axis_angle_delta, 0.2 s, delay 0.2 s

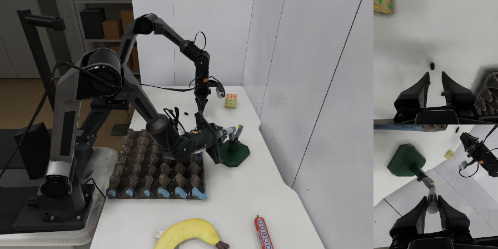R 416 -97 147, 65 69 -31, -35 65 68, 24. L 383 232 56, 0 2 -100, -2 -100 -2, 27. Camera 285 -711 598, 3 83 -56, 100 -3 0

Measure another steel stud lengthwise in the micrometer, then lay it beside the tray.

right rotation: 0.67 0.68 -0.31 0.1; gripper: 1.7
left position: 0.4 1.0 -1.7; rotation: -0.75 -0.11 -0.65 0.6; gripper: 2.6
